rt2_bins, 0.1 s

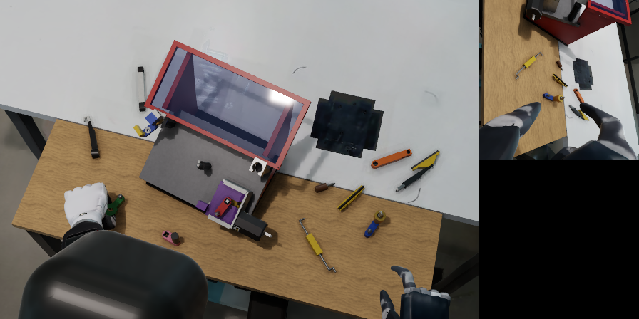R 322 -296 219, 63 49 -60, 71 -5 70, 41, tips 2 85 169, 1 144 182, -12 97 120, -32 101 120, -51 103 119. L 351 251 25, 9 -15 -98, 81 59 -1, 24, tips -13 108 156, -13 158 161, 5 116 106, 20 117 104, 41 119 105. Camera -16 -147 1315, 39 13 -91, 31 -95 0

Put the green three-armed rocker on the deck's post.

0 128 128 128 128 128 128 141 128 128 128 128 128 128 128 128 128 128 128 128 128 128 128 128 128 128 128 129 128 255 128 128 128 128 128 128 128 128 128 128 128 128 128 128 128
